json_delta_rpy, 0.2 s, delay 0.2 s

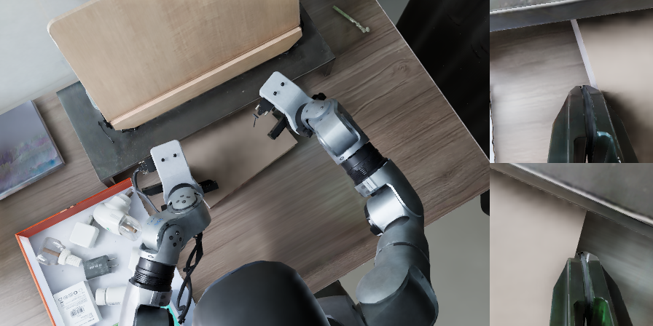R 361 -197 19, 52 22 -83, 40 -92 0, 0. L 347 19 20, 62 -6 -78, -12 -99 -2, 0. Camera 90 13 975, 22 -11 -97, -46 -89 0

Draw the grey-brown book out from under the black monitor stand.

{"right": {"position": {"x": 0.3, "y": -1.8, "z": 0.3}, "rotation": {"roll": -0.3, "pitch": 0.3, "yaw": -0.1}}, "left": {"position": {"x": 0.4, "y": 1.1, "z": 0.1}, "rotation": {"roll": 0.6, "pitch": 0.3, "yaw": 0.3}}}
